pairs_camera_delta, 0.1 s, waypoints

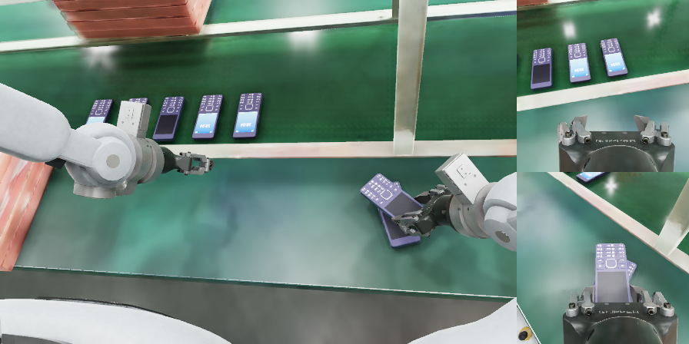R 267 68 874, -21 6 98, 76 -62 20, 54. L -125 -22 958, 34 -1 94, 93 16 -34, 75. Camera 863, -22 -53 -82

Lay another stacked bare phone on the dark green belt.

R: position x=+1 y=+0 z=+0 rotation rx=+0.3 ry=+0.0 rz=-0.2 grip=-12 | L: position x=-8 y=+16 z=-14 rotation rx=+0.0 ry=+0.5 rz=-0.3 grip=+1
